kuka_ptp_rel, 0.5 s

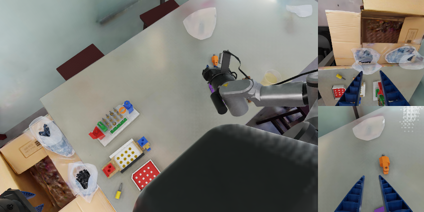R joints -8 -69 47 -96 21 53 37, 377 -513 60, 68 -47 -56, -63 -77 -11, 29. L joints -47 88 -51 -117 82 65 -48, 350 311 190, 15 -5 -99, 99 9 14, 35. Camera 142 -1 886, 28 -23 -93, -64 -76 0

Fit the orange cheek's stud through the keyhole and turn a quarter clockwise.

R: PTP_REL {A1 0.47, A2 3.14, A3 0.02, A4 7.98, A5 7.30, A6 -0.97, A7 0.69}
R: GRIP(29.6)
L: GRIP(34.3)
